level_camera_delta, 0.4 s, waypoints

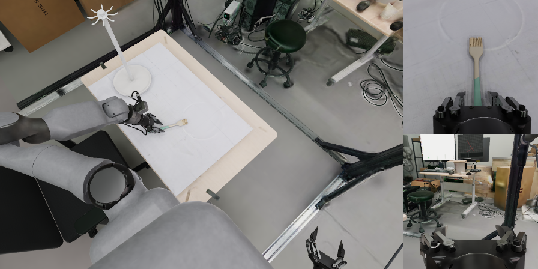R 463 858 -35, 52 26 81, 84 -1 -54, 88. L -200 986 450, 45 88 15, 31 0 -95, 40. Camera 997, 0 92 39, 100 0 0

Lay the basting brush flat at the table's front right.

L500499500500500501460
